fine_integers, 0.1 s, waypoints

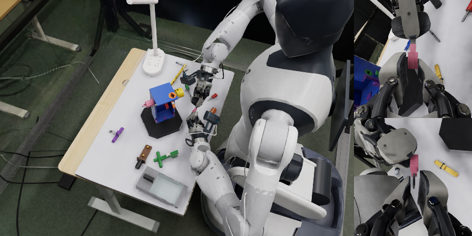R 303 -29 119, 2 80 -60, 70 -44 -56, 9. L 303 14 103, 45 -89 -10, -70 -28 -66, 13. Camera 110 743 1244, 19 -51 -84, -94 -35 0
30332,-2906,11909,-20920,-8465,-4521,936,30284,1393,10290,13159,-17114,19188,1301

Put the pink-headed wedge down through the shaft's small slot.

30412,-2871,11911,-21060,-8519,-4449,0,30364,1462,10347,13125,-17123,19090,0
